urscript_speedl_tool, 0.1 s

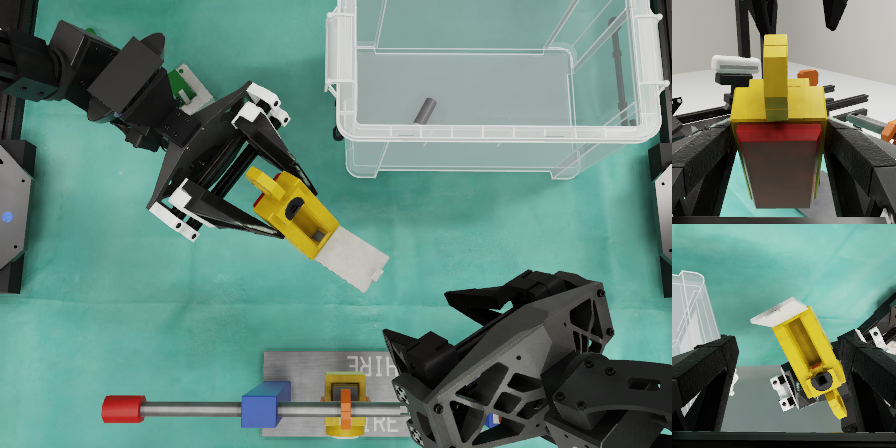R 71 435 3, -47 85 24, -82 -32 -47, 55. L -49 484 109, 78 -26 -57, -59 1 -80, 44. Camera 687, -1 98 19, 100 1 0

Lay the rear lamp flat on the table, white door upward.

speedl(in_tool([-0.106, -0.002, 0.170, -0.03, -0.69, -1.16]), a=5) # right
rq_move(1) # right
speedl(in_tool([0.000, 0.000, 0.000, 0.00, 0.00, 0.00]), a=5) # left
rq_move(129) # left
